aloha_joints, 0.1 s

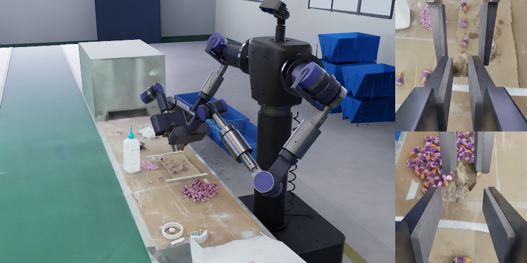R joints 127 -88 -92 -89 51 106 -56, 410 -27 148, -7 70 -71, 100 10 -1, 30. L joints 51 80 -48 -106 -49 79 10, 409 4 166, 7 -71 -70, -99 -10 0, 11. Camera 944 1675 877, -32 -88 -34, -94 35 0
[0.886, 1.401, -0.839, -1.844, -0.850, 1.372, 0.180, 0.13, 2.214, -1.532, -1.607, -1.548, 0.899, 1.845, -0.973, 0.33]

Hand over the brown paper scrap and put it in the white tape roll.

[0.886, 1.383, -0.856, -1.867, -0.869, 1.389, 0.178, 0.07, 2.208, -1.514, -1.597, -1.558, 0.915, 1.854, -0.977, 0.33]
